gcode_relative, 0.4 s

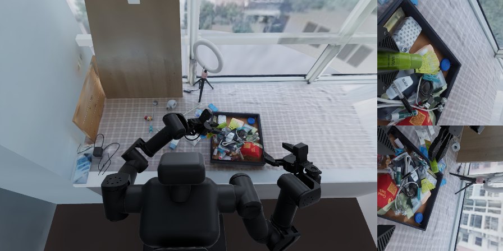R 268 -448 273, 75 31 -58, 38 -93 0, 108. L 468 -220 124, 33 -69 -65, -89 -46 5, 29. Camera -135 -24 1211, 50 -1 -87, -2 -100 0

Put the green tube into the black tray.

T1 G91 G1 X0.0 Y0.0 Z0.0 A0.0 B0.0 C0.0 S107.1
T2 G91 G1 X-37.9 Y-65.9 Z-18.9 A-1.1 B-0.9 C-6.9 S0.0
